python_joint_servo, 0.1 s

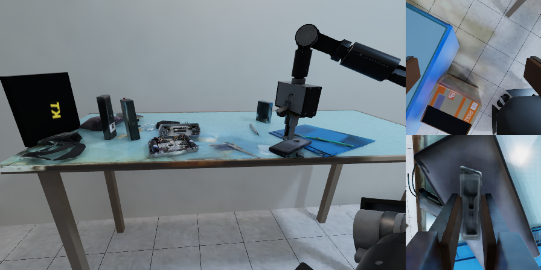R joints 62 38 -35 -81 122 113 -41, 420 -606 60, 0 0 -100, 91 -42 0, 12. L joints -37 70 -37 -70 -96 135 -57, 538 428 217, 31 -2 -95, -4 -100 1, 74. Torso joints 254. Base. Head -36 22. Camera 110 -26 291, 75 -55 -37, -59 -81 0
right.servo_j([1.089, 0.669, -0.605, -1.416, 2.137, 1.969, -0.713])
right.gripper.move(0.012)
left.servo_j([-0.647, 1.219, -0.650, -1.222, -1.675, 2.364, -0.996])
left.gripper.move(0.074)
torso.move(0.254)
base.move(0.000, 0.000, 0.000)
head.move(-0.625, 0.382)

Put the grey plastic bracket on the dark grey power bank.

right.servo_j([1.087, 0.665, -0.606, -1.425, 2.135, 1.962, -0.708])
right.gripper.move(0.005)
base.move(0.000, 0.000, 0.001)
head.move(-0.624, 0.381)
